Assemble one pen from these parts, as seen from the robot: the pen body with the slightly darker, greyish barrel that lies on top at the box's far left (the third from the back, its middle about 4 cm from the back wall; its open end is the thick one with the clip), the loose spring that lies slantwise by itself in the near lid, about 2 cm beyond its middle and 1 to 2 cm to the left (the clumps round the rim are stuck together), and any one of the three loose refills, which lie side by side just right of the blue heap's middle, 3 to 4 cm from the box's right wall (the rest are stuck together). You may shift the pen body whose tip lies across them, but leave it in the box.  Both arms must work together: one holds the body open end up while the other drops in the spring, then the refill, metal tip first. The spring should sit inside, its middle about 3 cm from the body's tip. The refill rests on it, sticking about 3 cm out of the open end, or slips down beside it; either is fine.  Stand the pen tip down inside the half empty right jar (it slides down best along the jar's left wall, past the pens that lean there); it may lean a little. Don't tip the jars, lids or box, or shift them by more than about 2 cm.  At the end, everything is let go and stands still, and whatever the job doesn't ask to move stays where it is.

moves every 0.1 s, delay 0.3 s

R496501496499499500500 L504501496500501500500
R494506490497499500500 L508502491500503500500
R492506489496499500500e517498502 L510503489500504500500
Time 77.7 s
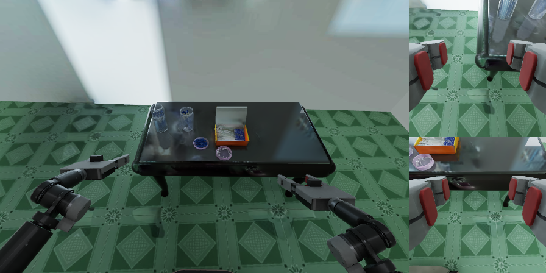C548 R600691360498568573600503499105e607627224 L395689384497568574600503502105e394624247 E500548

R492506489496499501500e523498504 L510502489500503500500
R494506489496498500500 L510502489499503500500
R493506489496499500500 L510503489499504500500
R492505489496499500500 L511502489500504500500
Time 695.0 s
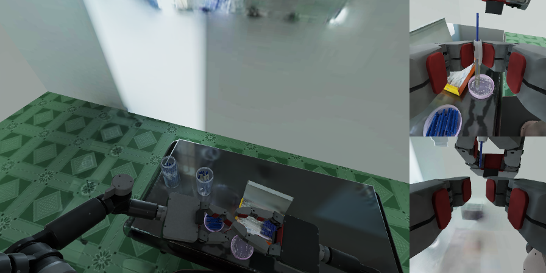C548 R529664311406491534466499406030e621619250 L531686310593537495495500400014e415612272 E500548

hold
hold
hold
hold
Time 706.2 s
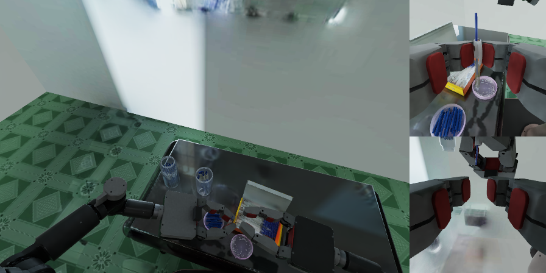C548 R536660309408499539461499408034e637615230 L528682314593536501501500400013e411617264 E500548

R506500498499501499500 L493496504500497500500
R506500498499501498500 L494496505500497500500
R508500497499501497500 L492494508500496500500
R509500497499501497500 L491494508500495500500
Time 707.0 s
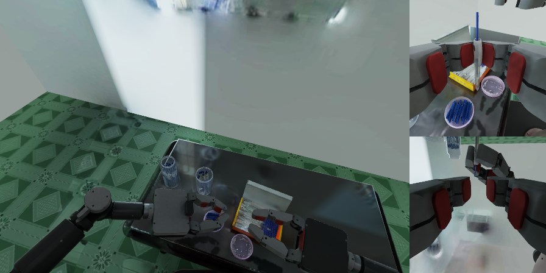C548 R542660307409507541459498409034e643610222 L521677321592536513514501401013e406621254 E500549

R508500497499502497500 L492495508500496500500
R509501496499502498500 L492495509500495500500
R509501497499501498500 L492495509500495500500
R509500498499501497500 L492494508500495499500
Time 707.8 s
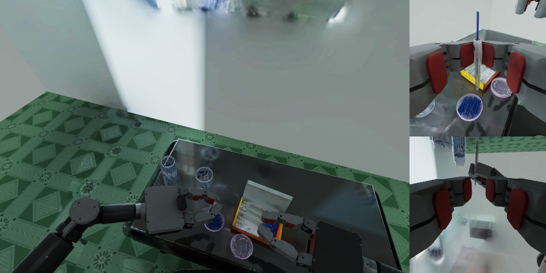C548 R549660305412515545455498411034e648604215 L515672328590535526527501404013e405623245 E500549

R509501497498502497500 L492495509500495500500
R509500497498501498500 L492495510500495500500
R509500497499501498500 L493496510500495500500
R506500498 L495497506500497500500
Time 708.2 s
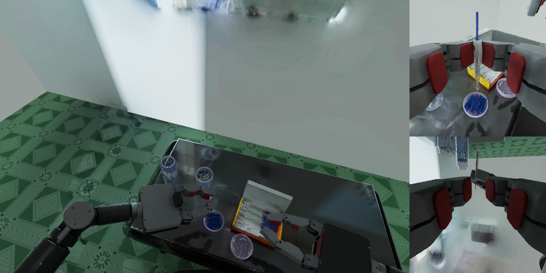C548 R553661304414519546452498412032e650600212 L511671332588536532534501406013e406624242 E500549

R506500497499501498500 L495497506500497499500
R508500497499501497500 L493497510500495499500
R509500497498501497500 L493497511500495500500
R510501497498502498500 L493496511500495500500
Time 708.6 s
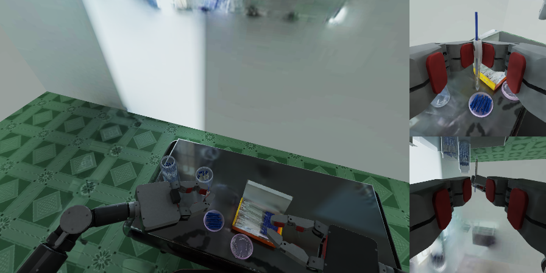C548 R556661303415522547451498413031e651597209 L508669336586535537540501408013e407624239 E500549

R510500497499502498500 L493496511500495500500
R509500497499501497500e506488495 L493496511500495500500
R505500498499500498505e505492499 L496498506500497500500
R505500497499501499500 L497499506499497499500
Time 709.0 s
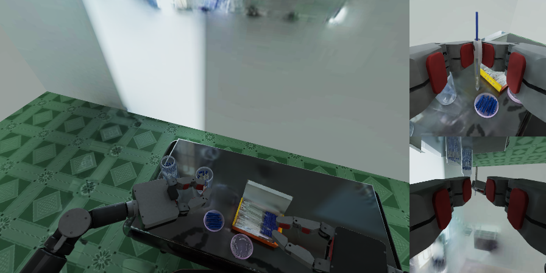C548 R561661302417526549449499414029e653593206 L505668341583535544546501411013e409624237 E500549

R509500497499502498500 L494498510500495499500
R510501497498501497500 L493497512500495500500
R509501497498501497500 L494497512500495500500
R509500497499501497500 L494497512500495500500
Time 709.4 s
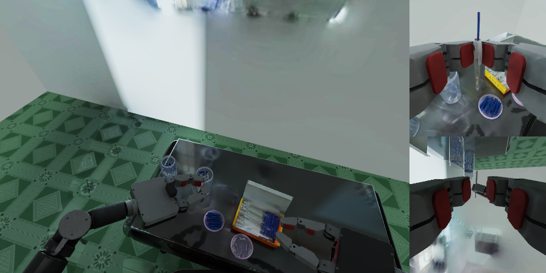C548 R564661301419530550447499415030e654590204 L503667345580534549552501415013e412624235 E500549

R507500497499501498500 L495498509500496500500e498500498
R505500498 L495498510500496500500e497501498
R505500498499501499500e495500492 L495499510500495500500
R505500498e494500490 L495499511500495500500
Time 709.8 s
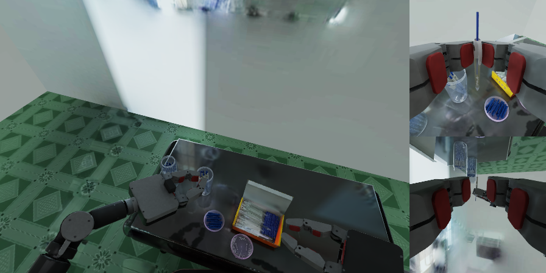C548 R567661300421534550446499416031e654587202 L501665350576534555558500419013e415623234 E500549

R505500499500501498500 L496498510500496499500
R504501499 L496498510500496499500e499500500
R502500499 L497500507500497500500e496501500
L499500505500498500500
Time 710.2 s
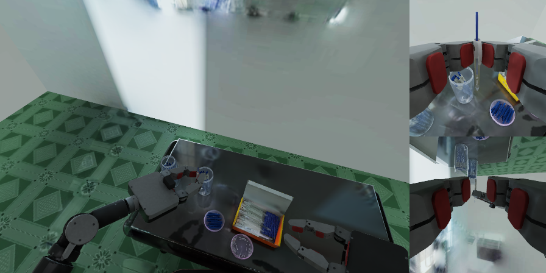C548 R570661299422536551445500416031e653586199 L498665354573534560563501423013e416623233 E500549

Re494505495 L497499507500497500500
Re492506494 L497499507
L498500506500498500500
L498500506500497500500
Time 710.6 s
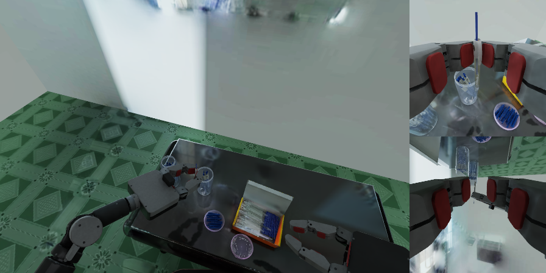C548 R570661299422536551445499416033e653586199 L497664357570534563566501425013e416623233 E500549

L498500505e495501499
L498500504500498500500e491502501
Re493505495 L499501503
Re492506494 L500500502500499500500
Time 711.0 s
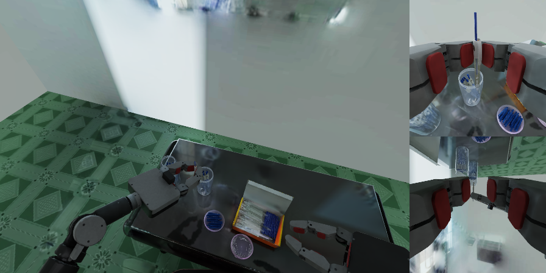C548 R570661299422536551445500416034e651587197 L496664360568533566570500428013e418623233 E500549

R501500502 L499500503
L499500503500499500500
L499500503500498500500
L499500502e495501500
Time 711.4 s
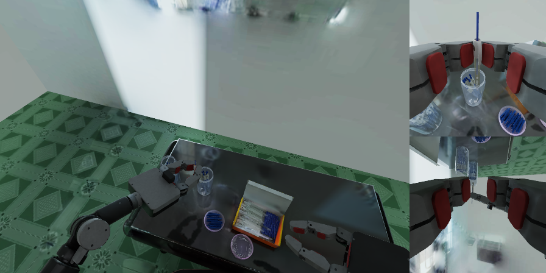C548 R570661299422536551445500416034e649589196 L496665361566534567571501429013e417623233 E500549

Re494504495 L499500502e491502502
Re492505495 L500500501
L500499502500499500500
L499500502
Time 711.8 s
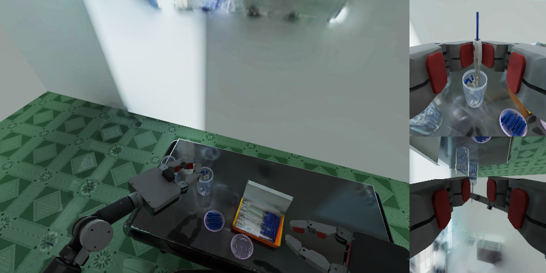C548 R570661299422536551445499416034e649589196 L495664363565533568572500431013e417623233 E500549

L499500502e496501501
L499500502500499499500
L500501502
Re493504496 L500500502500499500500
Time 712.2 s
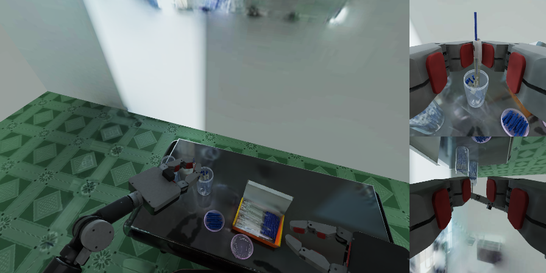C548 R570661299422536551445500416034e647590195 L495664363565534569573500432013e417623233 E500549

Re492505495 L499500502
L499500502
hold
hold
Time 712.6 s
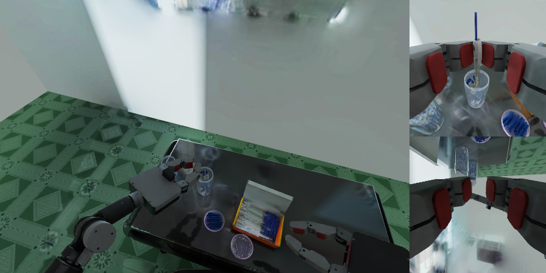C548 R570661298422536551445499416033e646591195 L495664364564533569573500432013e417623233 E500549

hold
hold
hold
hold
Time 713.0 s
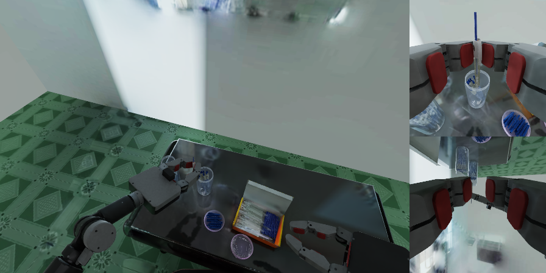C548 R570661299422536551445500416031e645592195 L494664364564533570574500432013e417623234 E500549

hold
hold
hold
hold
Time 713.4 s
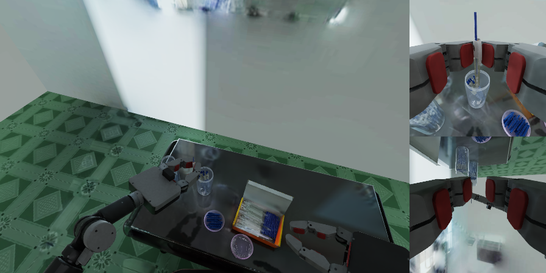C548 R570661299422536551445500416033e645592195 L494664364564533570574500432013e417623234 E500549

hold
hold
hold
hold
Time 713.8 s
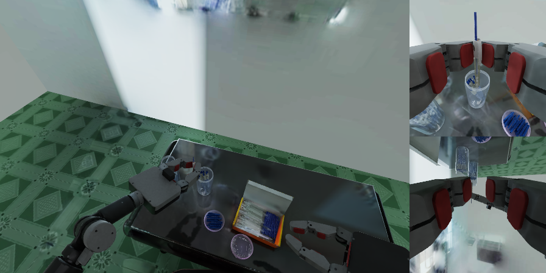C548 R570661299422536551445500416030e645592195 L494664364564533570574500432013e417623234 E500549

hold
hold
hold
hold
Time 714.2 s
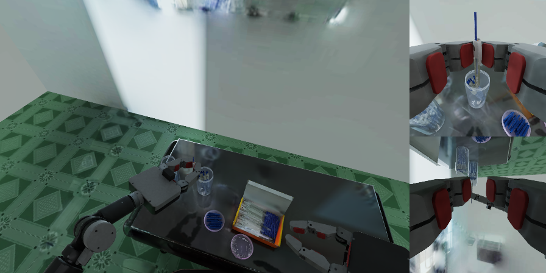C548 R570661299422536551445500416030e645592195 L494664364564533570574500432013e417623234 E500549

hold
hold
R500500500499500500505
hold
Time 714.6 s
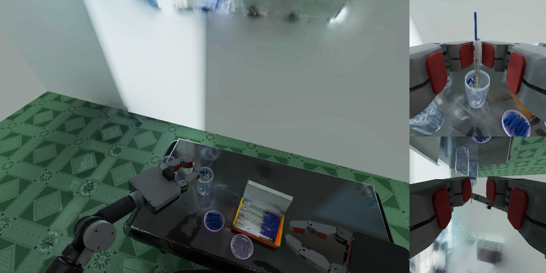C548 R570661299422536551445500416029e645592195 L494664365564533570574500432013e417623234 E500549

hold
hold
hold
hold
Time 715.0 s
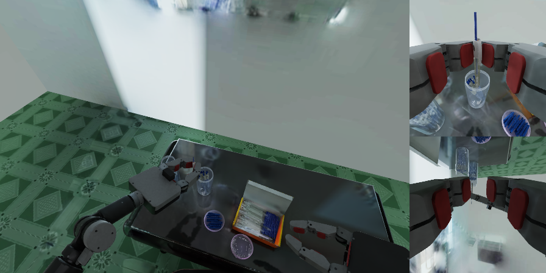C548 R570661299422537551445499416029e646592195 L494664365564533570574500432013e417623234 E500549

hold
hold
hold
hold
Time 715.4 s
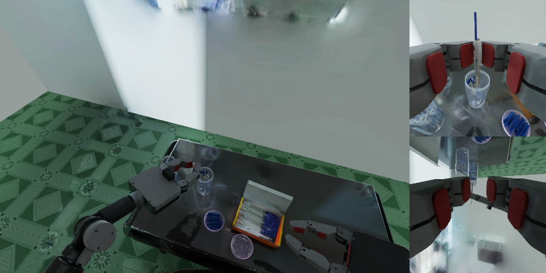C548 R570661299422537551445499416030e646592195 L494664365564533570574500432013e417623234 E500549

hold
hold
hold
R500500499500500500505
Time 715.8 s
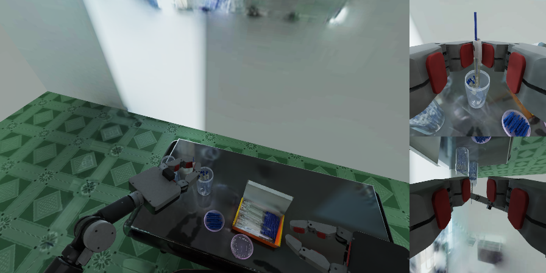C548 R570661299422537551445499416031e646592195 L494664365564533570574500432013e417623234 E500549

hold
hold
hold
hold
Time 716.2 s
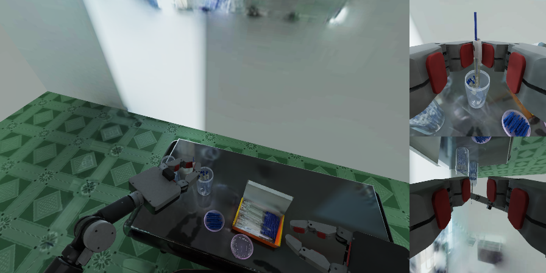C548 R570661299422537551445499416034e646592195 L494664365564533570574500432013e417623234 E500549

hold
hold
hold
hold
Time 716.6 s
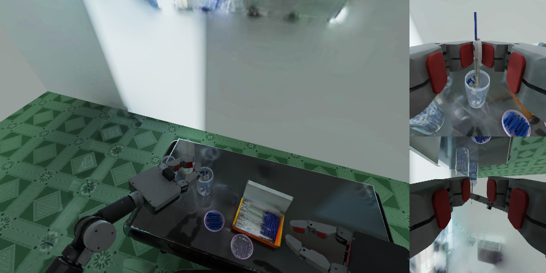C548 R570661299422537551445499416034e646592195 L494664365564533570574500432013e417623234 E500549

hold
hold
hold
hold
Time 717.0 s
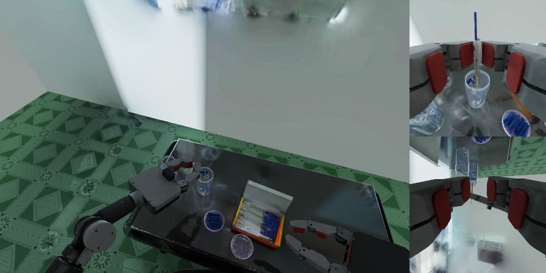C548 R570661299422537551445499416034e646592195 L494664365564533570574500432013e417623234 E500549

hold
hold
hold
hold
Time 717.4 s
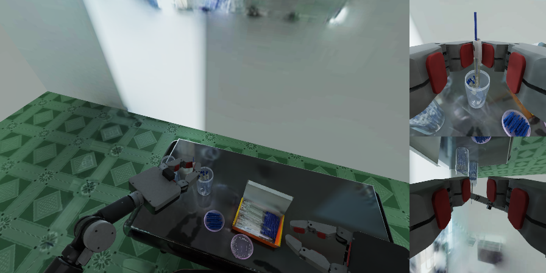C548 R570661299422537551445499416034e646592195 L494664365564533570574500432013e417623234 E500549

hold
hold
hold
hold
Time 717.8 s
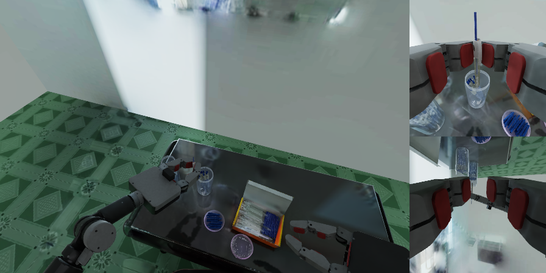C548 R570661299422537551445499416034e646592195 L494664365564533570574500432013e417623234 E500549

hold
hold
hold
hold
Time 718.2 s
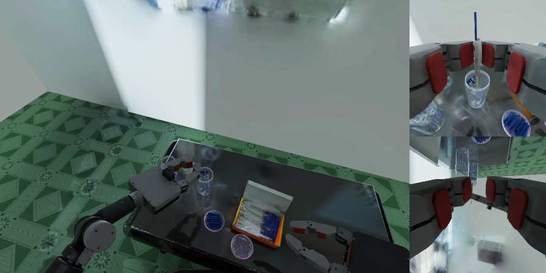C548 R570661299422537551445499416034e646592195 L494664365564533570574500432013e417623234 E500549

hold
hold
hold
hold
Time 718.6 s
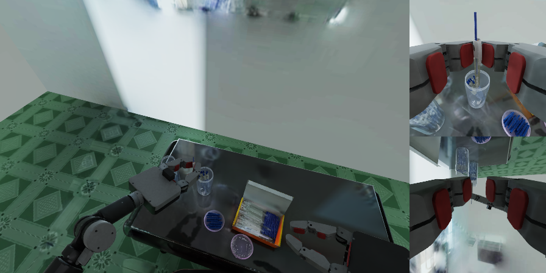C548 R570661299422537551445499416034e646592195 L494664365564533570574500432013e417623234 E500549

hold
hold
hold
hold
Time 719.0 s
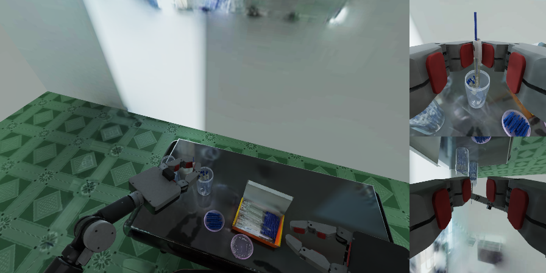C548 R570661299422537551445499416033e646592195 L494664365564533570574500432013e417623234 E500549

hold
hold
hold
hold
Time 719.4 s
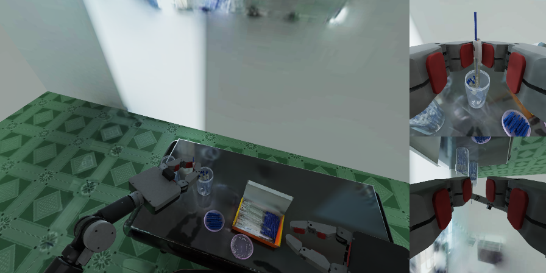C548 R570661299422537551445499416033e646592195 L494664365564533570574500432013e417623234 E500549

hold
hold
hold
hold
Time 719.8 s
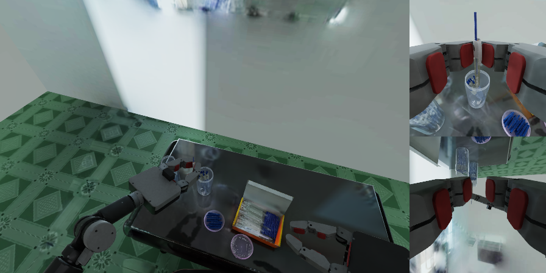C548 R570661299422537551445499416034e646592195 L494664365564533570574500432013e417623234 E500549

hold
hold
hold
hold
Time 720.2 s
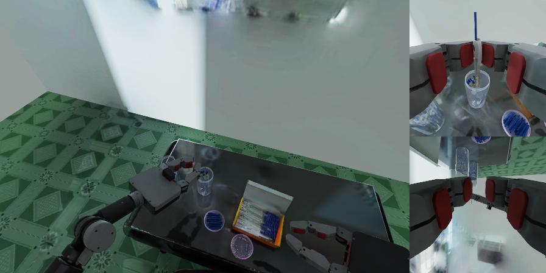C548 R570661299422537551445499416033e646592195 L494664365564533570574500432013e417623234 E500549

hold
hold
hold
hold
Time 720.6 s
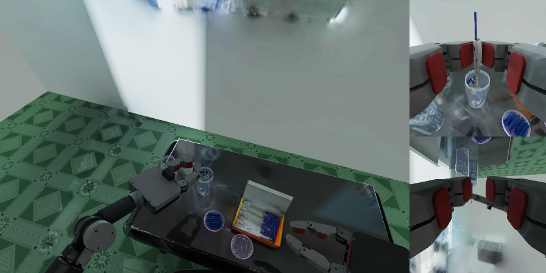C548 R570661299422537551445499416031e646592195 L494664365564533570574500432013e417623234 E500549

hold
hold
hold
hold
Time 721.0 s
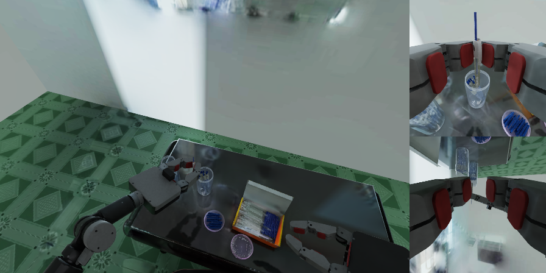C548 R570661299422537551445499416030e646592195 L494664365564533570574500432013e417623234 E500549

hold
hold
hold
hold
